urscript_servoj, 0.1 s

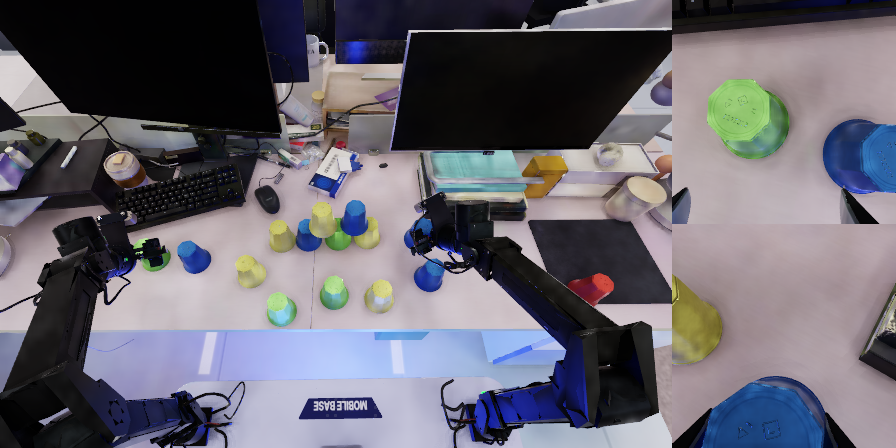R joints 6 89 55 -10 -15 -16, 412 -212 107, 63 33 -70, 47 -88 0, 53. L joints 30 82 60 -31 8 13, 339 464 127, 55 14 -82, 23 -97 -1, 71. Camera -1 8 805, 53 0 -85, -1 -100 0
servoj([0.1129, 1.5462, 0.9604, -0.1794, -0.2573, -0.2759]) # right
rq_move(101) # right
servoj([0.5194, 1.4256, 1.0415, -0.5457, 0.1426, 0.2337]) # left
rq_move(48) # left

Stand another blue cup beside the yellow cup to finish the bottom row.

servoj([0.1552, 1.5751, 0.9763, -0.1735, -0.2714, -0.2913]) # right
rq_move(141) # right
servoj([0.6004, 1.5167, 1.0840, -0.5139, 0.2106, 0.3185]) # left
rq_move(49) # left
